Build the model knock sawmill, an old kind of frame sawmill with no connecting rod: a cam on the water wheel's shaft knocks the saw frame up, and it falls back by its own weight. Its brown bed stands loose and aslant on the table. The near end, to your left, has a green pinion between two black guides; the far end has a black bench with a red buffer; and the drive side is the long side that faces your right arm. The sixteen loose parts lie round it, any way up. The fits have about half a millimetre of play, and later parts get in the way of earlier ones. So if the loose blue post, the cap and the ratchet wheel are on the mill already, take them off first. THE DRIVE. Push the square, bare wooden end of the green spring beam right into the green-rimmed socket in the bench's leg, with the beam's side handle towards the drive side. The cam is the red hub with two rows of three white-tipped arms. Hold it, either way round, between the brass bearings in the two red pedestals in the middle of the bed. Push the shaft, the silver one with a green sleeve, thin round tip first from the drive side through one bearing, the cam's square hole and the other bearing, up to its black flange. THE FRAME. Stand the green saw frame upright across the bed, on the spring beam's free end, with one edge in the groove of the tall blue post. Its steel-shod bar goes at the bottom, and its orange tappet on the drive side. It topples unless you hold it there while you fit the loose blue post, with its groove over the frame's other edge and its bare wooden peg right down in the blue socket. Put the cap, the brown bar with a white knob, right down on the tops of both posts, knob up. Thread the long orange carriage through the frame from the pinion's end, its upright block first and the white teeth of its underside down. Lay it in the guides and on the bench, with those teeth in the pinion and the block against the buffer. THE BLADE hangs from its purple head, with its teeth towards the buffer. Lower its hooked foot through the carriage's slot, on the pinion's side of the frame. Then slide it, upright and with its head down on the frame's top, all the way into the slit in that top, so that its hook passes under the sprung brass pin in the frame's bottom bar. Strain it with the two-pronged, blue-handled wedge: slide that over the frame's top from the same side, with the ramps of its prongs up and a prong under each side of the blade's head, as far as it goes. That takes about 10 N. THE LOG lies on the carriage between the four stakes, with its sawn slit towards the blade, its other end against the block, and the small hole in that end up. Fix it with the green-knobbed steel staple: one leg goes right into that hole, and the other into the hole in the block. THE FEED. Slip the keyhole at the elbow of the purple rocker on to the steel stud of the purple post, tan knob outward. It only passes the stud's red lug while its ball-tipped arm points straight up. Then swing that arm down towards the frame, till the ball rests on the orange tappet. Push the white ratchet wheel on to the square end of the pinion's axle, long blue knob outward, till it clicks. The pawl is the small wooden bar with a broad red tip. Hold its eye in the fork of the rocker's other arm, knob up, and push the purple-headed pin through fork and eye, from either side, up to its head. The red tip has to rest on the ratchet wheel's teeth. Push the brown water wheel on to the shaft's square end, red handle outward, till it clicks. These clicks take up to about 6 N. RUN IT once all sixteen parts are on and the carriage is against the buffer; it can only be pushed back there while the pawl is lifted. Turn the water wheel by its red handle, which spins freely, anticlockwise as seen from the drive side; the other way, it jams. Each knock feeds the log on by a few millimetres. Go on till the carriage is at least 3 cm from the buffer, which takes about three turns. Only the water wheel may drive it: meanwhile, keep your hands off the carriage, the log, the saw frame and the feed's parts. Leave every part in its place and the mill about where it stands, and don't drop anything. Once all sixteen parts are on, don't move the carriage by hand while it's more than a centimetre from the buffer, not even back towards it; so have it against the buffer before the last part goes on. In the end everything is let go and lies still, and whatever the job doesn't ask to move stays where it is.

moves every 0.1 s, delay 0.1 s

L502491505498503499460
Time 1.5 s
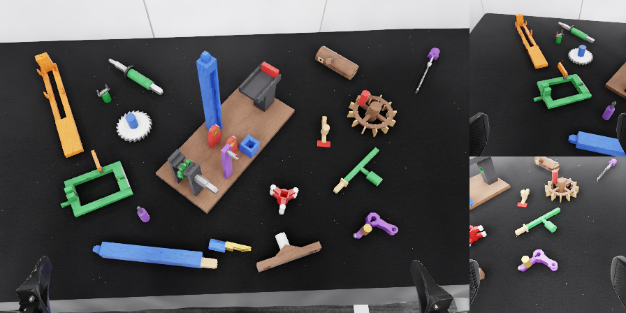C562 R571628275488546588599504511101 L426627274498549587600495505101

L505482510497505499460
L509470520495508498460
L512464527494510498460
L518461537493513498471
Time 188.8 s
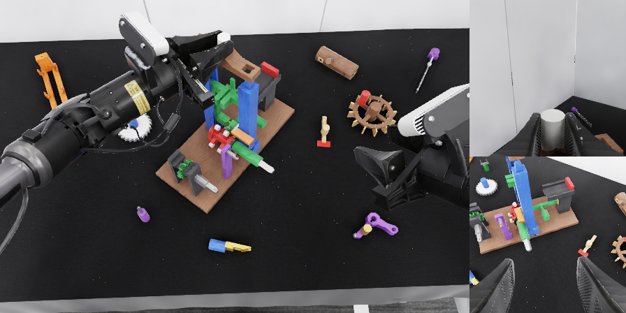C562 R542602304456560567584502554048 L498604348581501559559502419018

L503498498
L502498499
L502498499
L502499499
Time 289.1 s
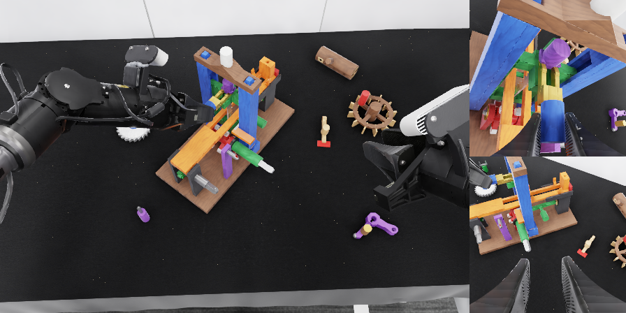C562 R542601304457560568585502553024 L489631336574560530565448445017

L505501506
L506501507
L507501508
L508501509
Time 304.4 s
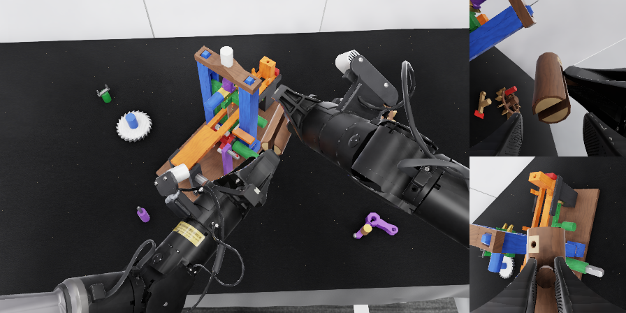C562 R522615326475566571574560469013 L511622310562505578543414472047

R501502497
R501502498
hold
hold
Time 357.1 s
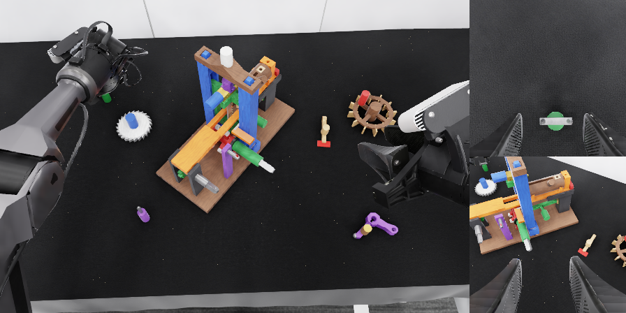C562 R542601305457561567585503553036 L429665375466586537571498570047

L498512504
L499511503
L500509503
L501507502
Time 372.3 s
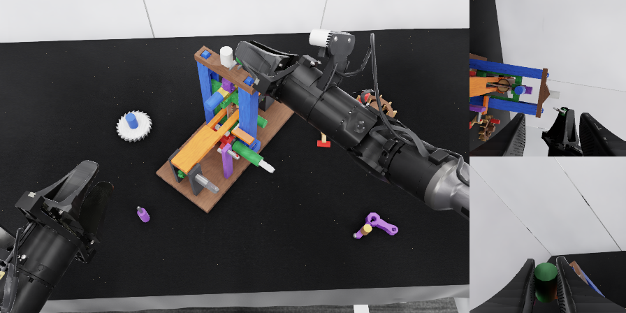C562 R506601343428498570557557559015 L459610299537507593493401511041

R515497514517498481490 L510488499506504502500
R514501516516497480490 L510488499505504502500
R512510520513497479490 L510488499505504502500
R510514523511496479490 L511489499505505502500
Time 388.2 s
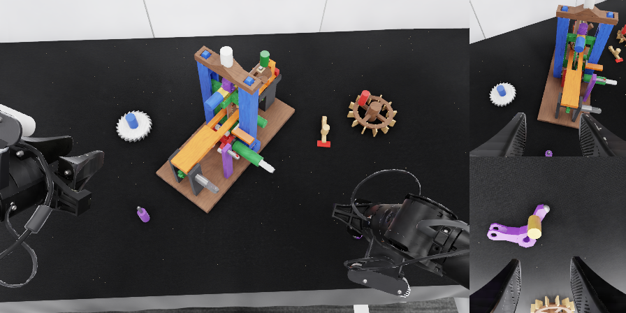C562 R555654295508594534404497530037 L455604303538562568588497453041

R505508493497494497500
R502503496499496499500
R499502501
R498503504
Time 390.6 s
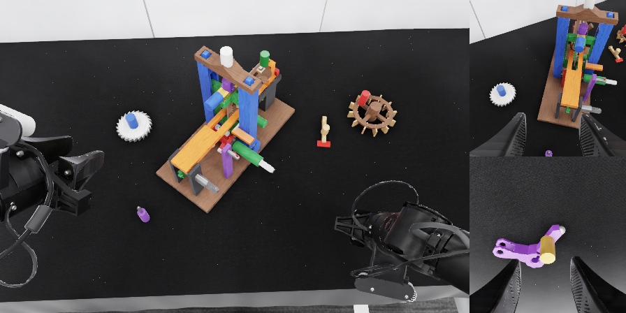C562 R558661294509595531403502523037 L455604303538562568588497453041

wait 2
R500507503
R501512506
R501516507500500501500
R502514503
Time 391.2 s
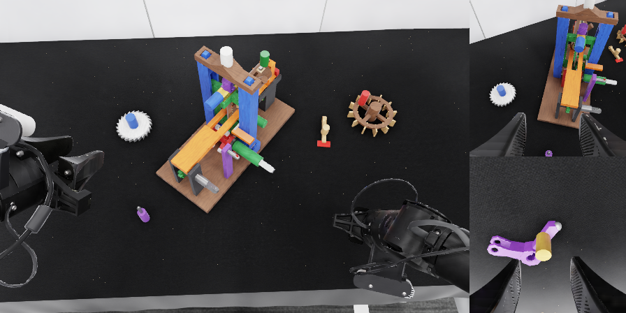C562 R557662296507594533403500523037 L455604303538562568588497453041

R503514501
R503514500
R503515500
R503514500
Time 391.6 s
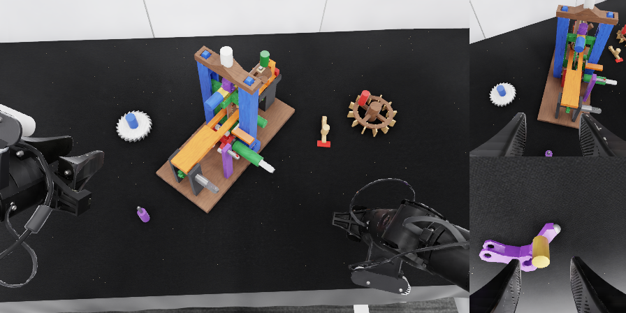C562 R557665297506594533403499523037 L455604303538562568588497453041

R503512499
R503512499
R504513499
R504511498
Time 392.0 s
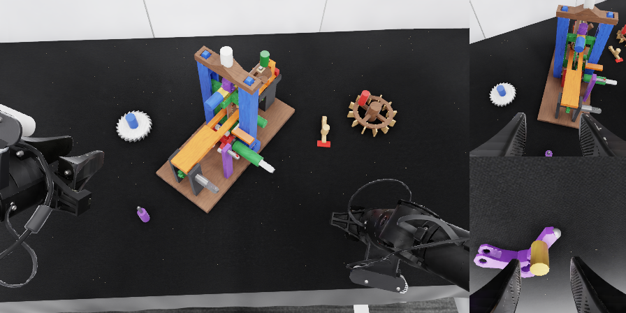C562 R557667298506594533403499522037 L455604303538562568588497453041

R503508497
R503507497
R503506496
R503506496
R503506496
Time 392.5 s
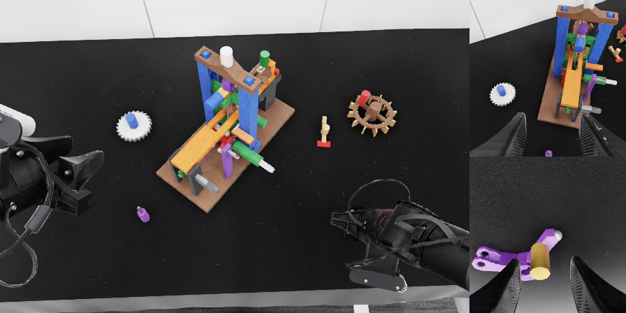C562 R558668298507594533403499522037 L455604303538562568588497453041

R502505497
R501503498
hold
hold
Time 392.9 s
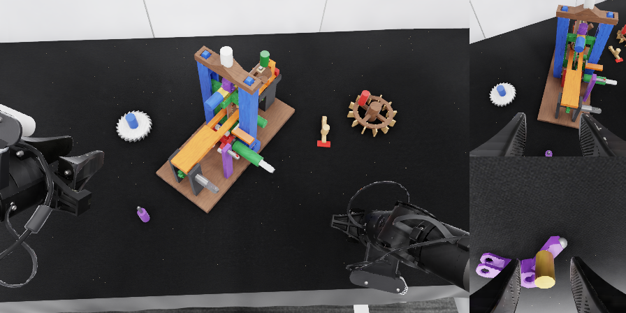C562 R558669298508595532403500523037 L455604303538562568588497453041

R500500500500500500462
R500500500500500500462
R500500500500500500478
R500500500500500500487
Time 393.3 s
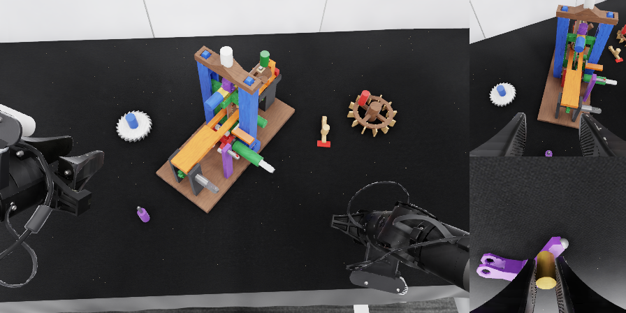C562 R558669298508595532403500523014 L455604303538562568588497453041

R500500500500500500487
R500500500500500500487
R500495500
R500489500
R500480500
R499471500501501501490
R499470500503504505490
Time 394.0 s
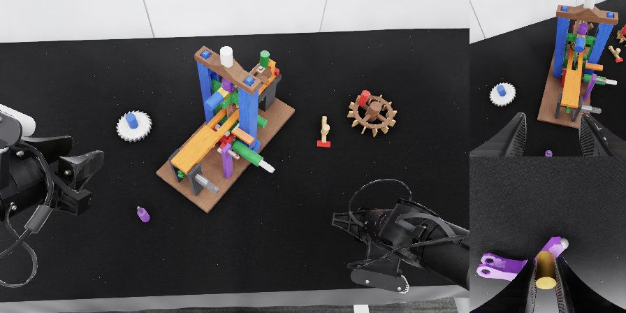C562 R558665298508594532403500523014 L455604303538562568588497453041

R498473499505506510490
R497480500508509514490
R496485502509511516490
R495491503510513518490
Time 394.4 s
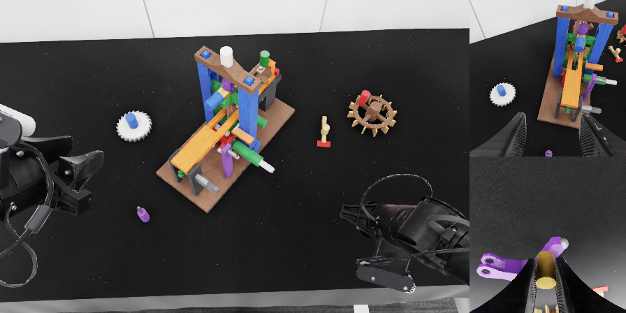C562 R558659298500593538406488531014 L455604303538562568588497453041

R493493504510513520490
R490493506510513521490
R489492506510513521490
R486491507509513523490
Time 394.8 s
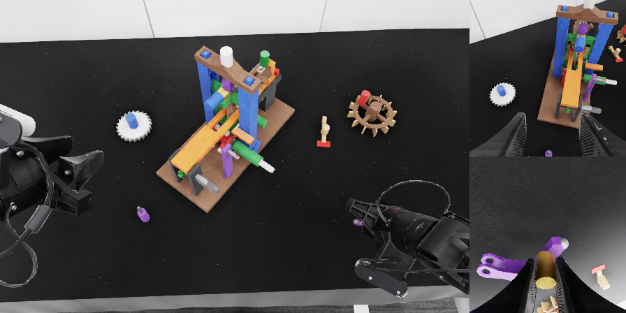C562 R556659299488587547415466541014 L455604303538562568588497453041

R485490508508513523490
R483488508507512524490
R482487508506512524490
R480486509506512525490
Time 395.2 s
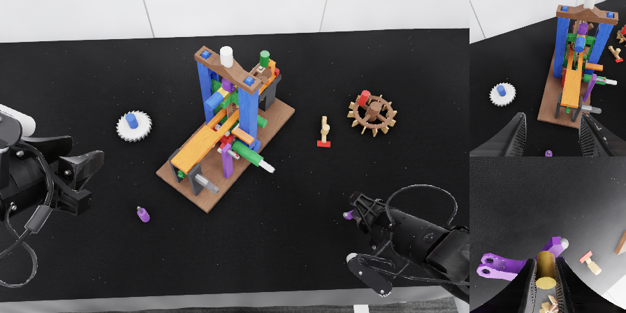C562 R551658300476580555432446549014 L455604303538562568588497453041

R479486510505512525490
R478485510504511526490
R476485509503510526490
R475485509502509526490
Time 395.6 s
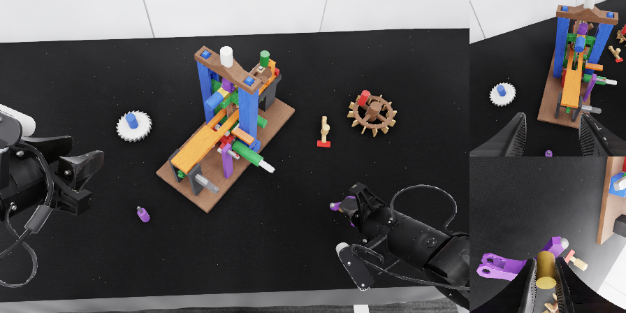C562 R545655303463570561454429554014 L455604303538562568588497453041

R475484509501509526490
R475483509501509526490
R476484510500509526490
R477483511500509527490
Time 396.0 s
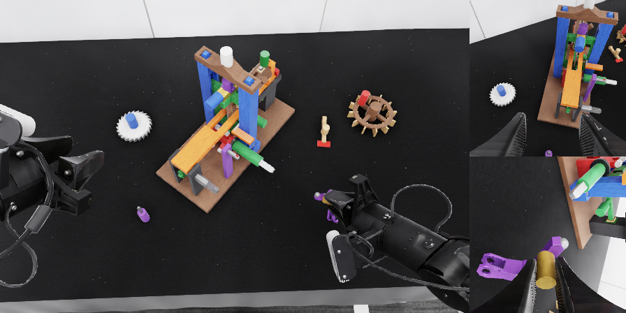C562 R537652305452560565479421558014 L455604303538562568588497453041

R478482511500509527490
R478481511500508527490
R478480512500508526490
R478480512499507526490
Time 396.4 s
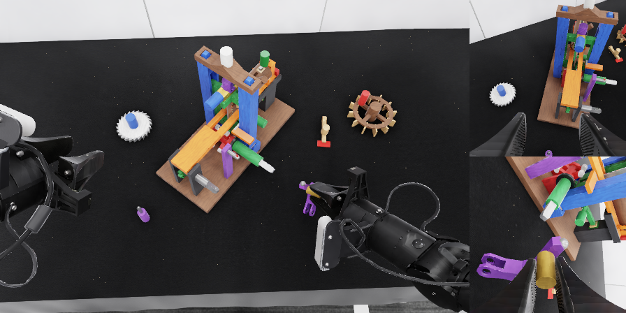C562 R530649308444548567505421561014 L455604303538562568588497453041

R478480511499507527490
R476480511498507527490
R474480510499506527490
R474481510498505527490
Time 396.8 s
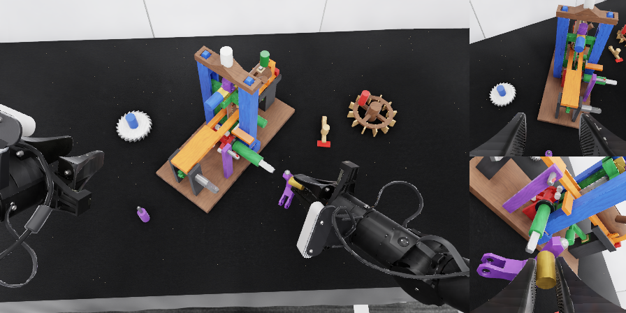C562 R522646310438537569529429564014 L455604303538562568588497453041

R473481510498504526490
R480483507499503519490
R482484508501502515490
R483485510501502512490
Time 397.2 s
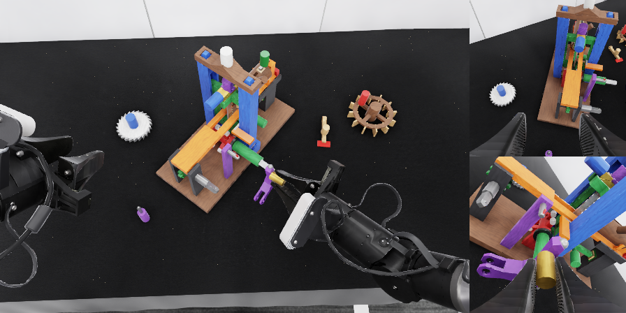C562 R515644311434527570544439566014 L455604303538562568588497453041

R483486510501502511490
R485486509501502510490
R488486509502502508490
R490487509502502506490
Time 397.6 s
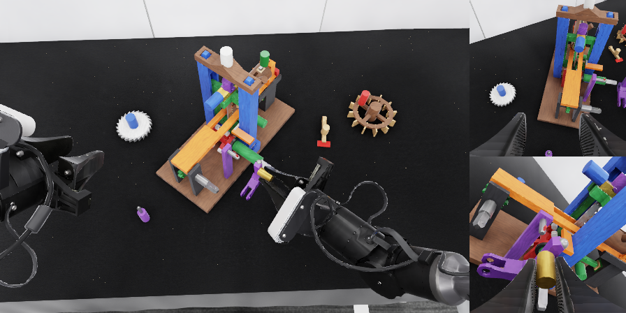C562 R511644313433524570549443566014 L455604303538562568588497453041

R490487510503501504490
R491488510503501504490
R491488510503501503490
R493488508503501503490
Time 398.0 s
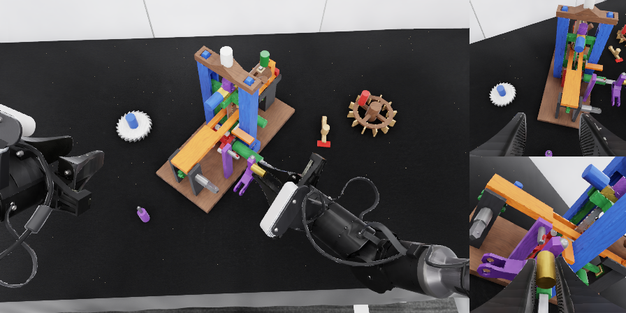C562 R508643315433523570549444566014 L455604303538562568588497453041

R495488506502501503490
R497489504502501503490
R497490503502501503490
R498490503502501503490
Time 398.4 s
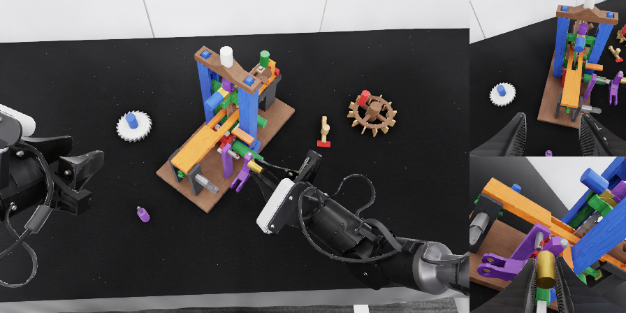C562 R508643316433523570550444566014 L455604303538562568588497453041

R498490503502501503490
R498491503502500502490
R499493502
R500495501
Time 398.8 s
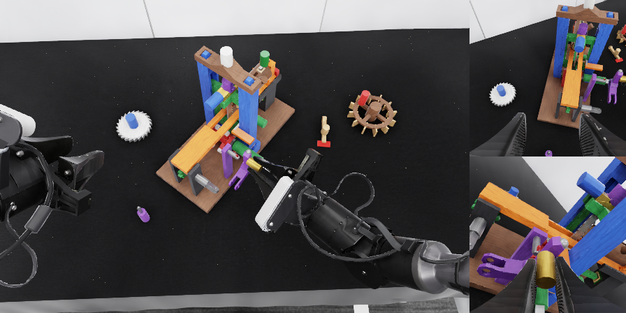C562 R507641316433521571551444565014 L455604303538562568588497453041

R500497500
R500497500
R500498500
hold
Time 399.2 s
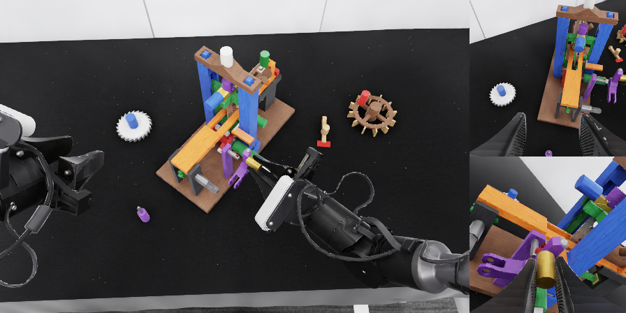C562 R507641316433521571551444565014 L455604303538562568588497453041

hold
hold
hold
hold
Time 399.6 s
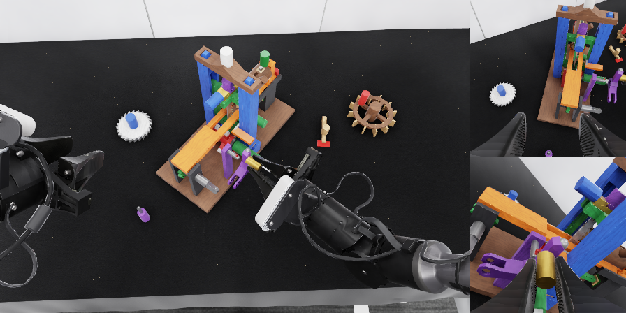C562 R507641316432520571551444565014 L455604303538562568588497453041

hold
R498499501
R496498503500501500490
R496498503
R496500503
R498504501
R498506500
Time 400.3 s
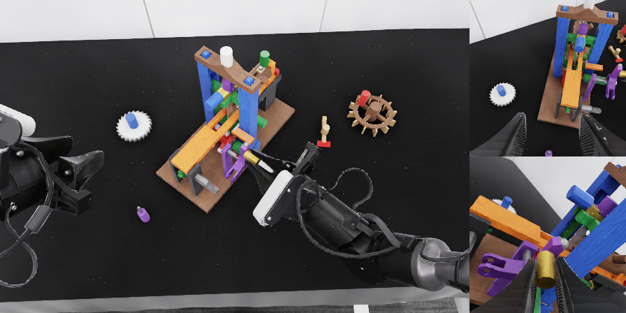C562 R506638318433517572553444564014 L455604303538562568588497453041

R499507499498500497490
R499507499498501498490
R499508499498500498490
R499507499
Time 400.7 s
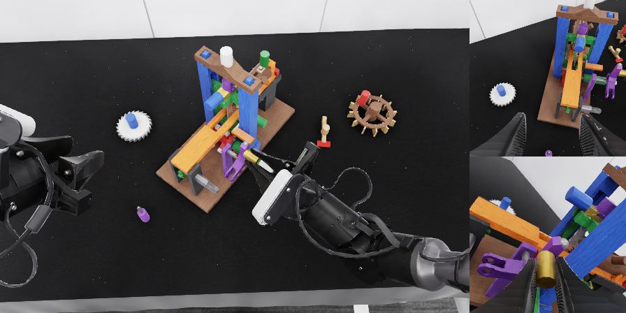C562 R506638318433518572554444563014 L455604303538562568588497453041

R499507499
R499506499
R499504499
R500502499
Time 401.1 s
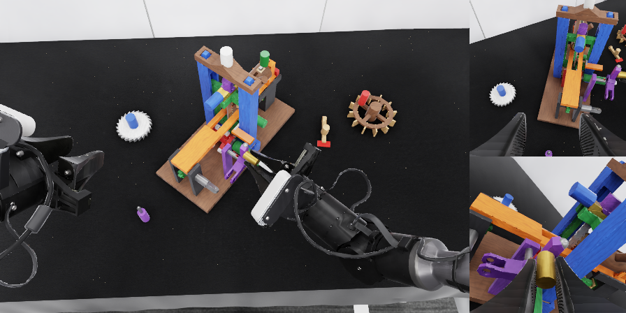C562 R506639318433519572553444564014 L455604303538562568588497453041

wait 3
R499501501
R498502501499501499490
R497501502
R496500503
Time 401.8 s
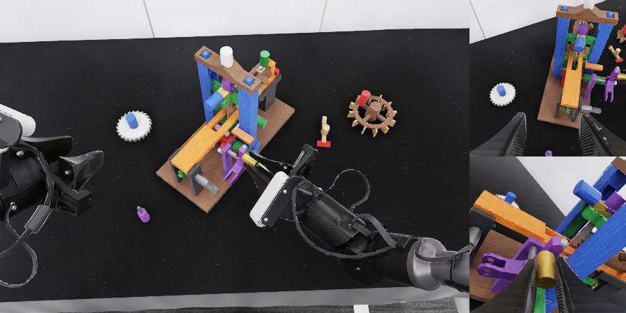C562 R505640317433521572552444565014 L455604303538562568588497453041

R495499505
R494498506
R495499505
R495500505
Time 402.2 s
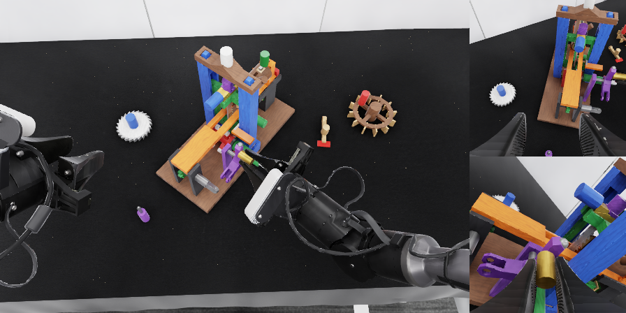C562 R503640319434521572552444564014 L455604303538562568588497453041

R495499505
R496499504
R495500505
R494499505
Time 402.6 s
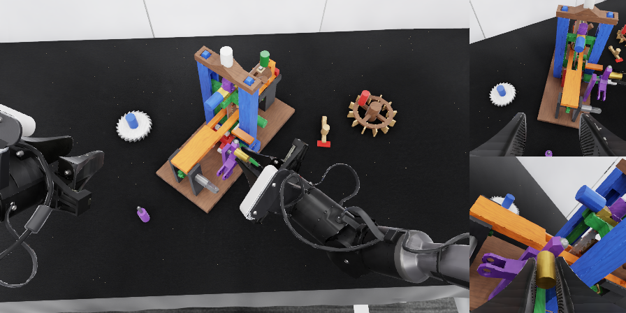C562 R502640320434521572552444565014 L455604303538562568588497453041

R496499504
R497499503
R497498503501500501490
R497498503
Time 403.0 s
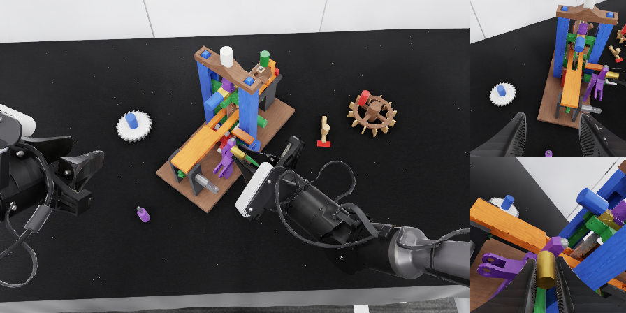C562 R500640321434521572552444565014 L455604303538562568588497453041

R498498502
R499498502
R499498502
R499498502
R500500500500500500490
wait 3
R501500502494500505490
R502500503488500510490
R502500503483499514490
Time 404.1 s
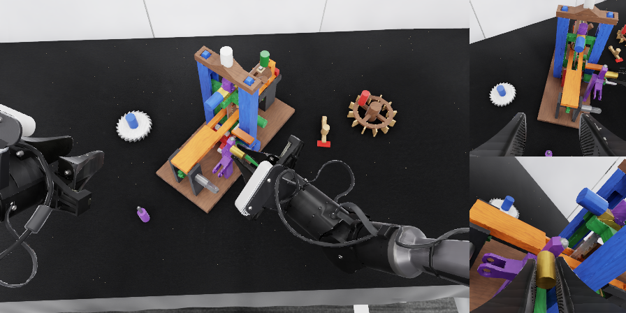C562 R501640321433521571554449567014 L455604303538562568588497453041

R502500503481499515490
R502501503481498515490
R502501503481498515490
R502502503481499516490
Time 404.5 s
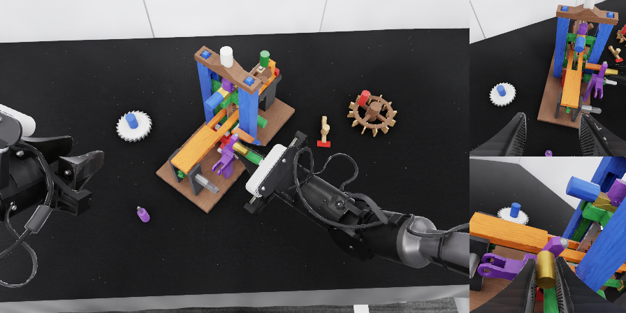C562 R502640323429524566560473575014 L455604303538562568588497453041

R502502503480499515490
R502502503481499515490
R502503503481499515490
R502503503481499515490
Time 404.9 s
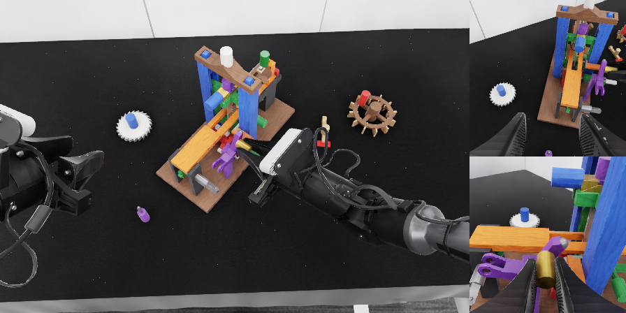C562 R503640325425526561563500578014 L455604303538562568588497453041

R502504503481499516490
R502504502481499516490
R502504502481499516490
R501504502481498515490
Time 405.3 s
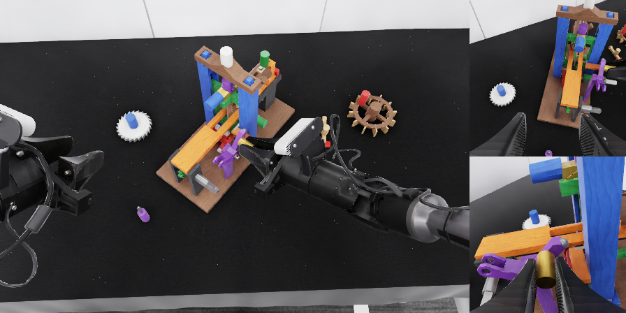C562 R504641326421525555561528575014 L455604303538562568588497453041

R501504502482498515490
R501505502482499515490
R501505501482499515490
R501505501482499515490
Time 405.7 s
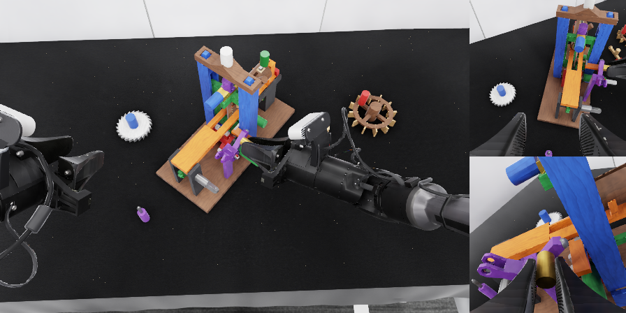C562 R505642327416522550554552566014 L455604303538562568588497453041

R500505501482499515490
R500505500482498515490
R500505501482499515490
R500505500485499512490
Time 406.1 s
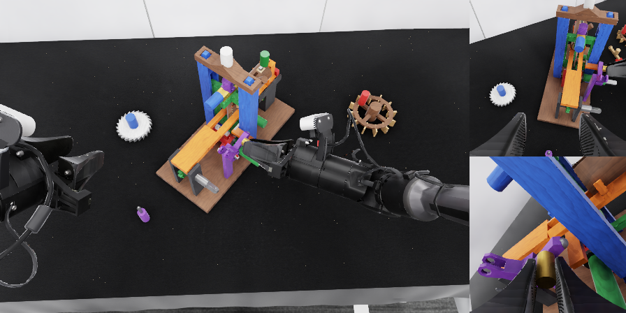C562 R506644328413518545543573553014 L455604303538562568588497453041

R500503500488499510490
R500502500493499506490
R500501500496499503490
hold
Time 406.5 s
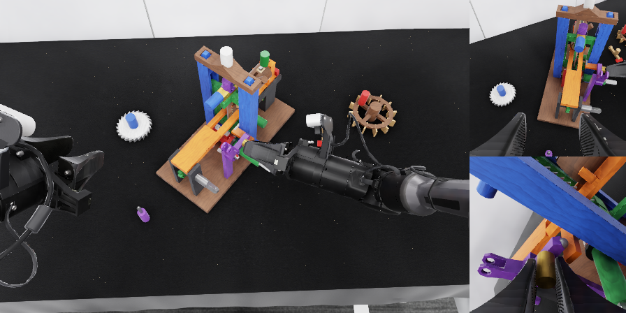C562 R506645329411515543536582545014 L455604303538562568588497453041

hold
hold
hold
R500500500500500500514
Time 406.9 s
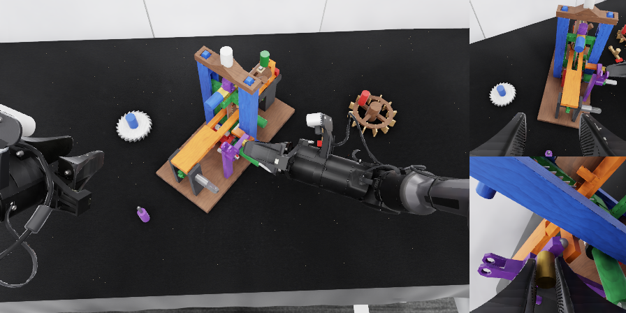C562 R506645329411515543536582544014 L455604303538562568588497453041

R501500501500500500509 L500500501
R505499498500500500505 L503505510500499500500
R510498495 L507510519501499499500
R513498493 L510516529502498498500
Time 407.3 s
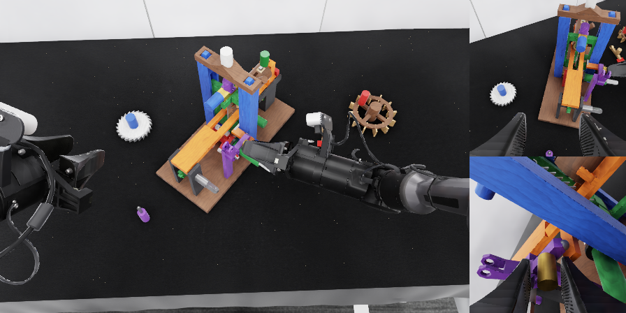C562 R507645329411516543536582544022 L455605306538562568589497454041

R514497491 L511521534502497498500
R511497492 L509518528502498498500
R512497491 L507520528503498498500
R514496490 L506524531503497498500
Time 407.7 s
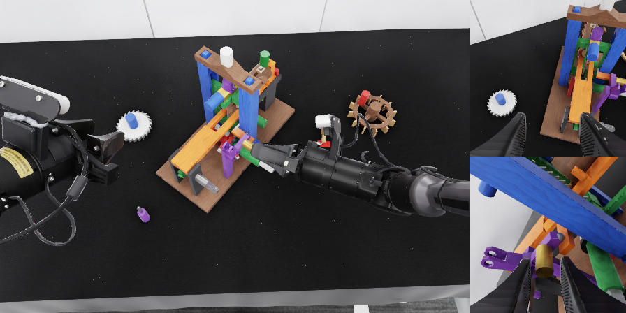C562 R510645327411516543536582544022 L458612316537562570590496456041

R517496489 L506526533503496498500
R518495492502502498500 L504529533503496498500
R518495495504503497500 L502530532504496498500
R518495497505504495500 L500531531504495498500
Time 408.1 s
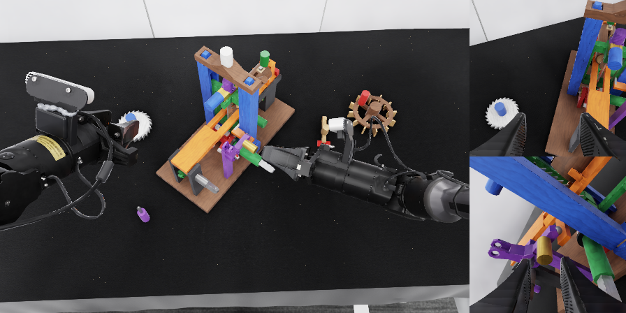C562 R515643326412515544537581545022 L459622327534560572592496460041

R514497498504503496500 L500520521503497499500
R510498503505505493500 L498521519503497499500
R508498510507506491500 L495526521504496499500
R508496515509508489500 L494533524504495499500
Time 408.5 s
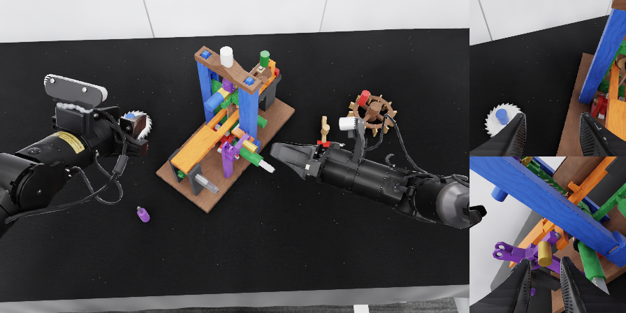C562 R519642327414517548542577548022 L459631334532558575593496464041

R506496512507506492500 L495524516503496499500
R506493514507507492500 L493523514503496499500
R506490516508508491500 L489526515504495499500
R507488519510510490500 L486534517504494499500
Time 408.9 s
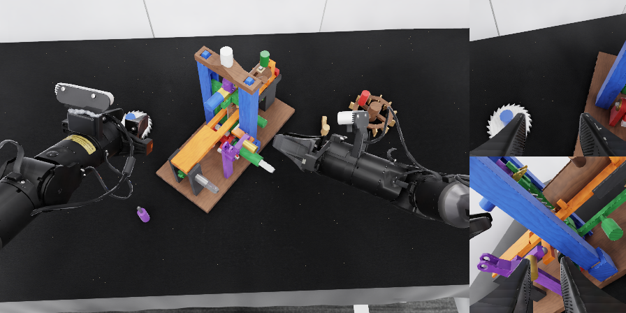C562 R519640331419521555552569551022 L456641340528556578595496468041

R506491514507508492500 L490525512503495500500
R508489514507508492500 L487524506504495500500
R509486515508509490500 L481526503505494501500
R511484516509510489500 L476531501505492501500
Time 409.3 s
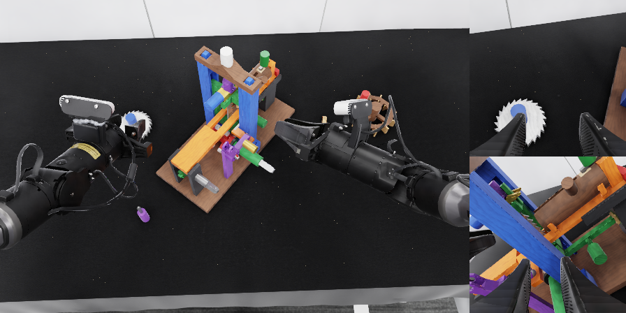C562 R520637336425522563561559552022 L451651343523554581597498474041

R516479517510512487500 L478532505504493502500
R521475518510514485500 L481531511504493502500
R525470515509516483500 L490523517504496501500
R528468512508517482500 L497516520503498501500
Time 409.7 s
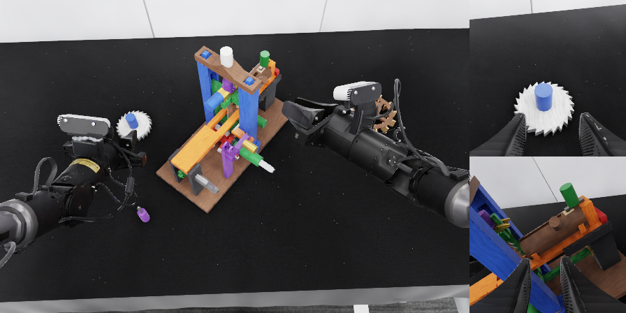C562 R525629342438524574576542550022 L445662345516552584598500482041

R530467504505516481500 L500506515
R531466497503515481500 L501499509
R524476494501510487500 L500496504
R522479486498508488500 L500496502
